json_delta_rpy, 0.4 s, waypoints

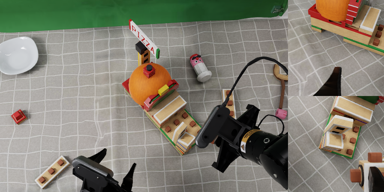R 291 -136 221, 46 22 -86, 77 -58 26, 13. L 259 93 130, 75 -48 -46, -51 -86 6, 73. Camera 94 41 929, 38 -3 -92, -7 -100 0

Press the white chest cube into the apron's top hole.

{"right": {"position": {"x": -1.1, "y": 28.1, "z": -29.8}, "rotation": {"roll": 4.7, "pitch": 11.7, "yaw": -6.5}, "grip": 0.00}, "left": {"position": {"x": 2.8, "y": -55.7, "z": -23.3}, "rotation": {"roll": 5.3, "pitch": -7.6, "yaw": -9.6}}}
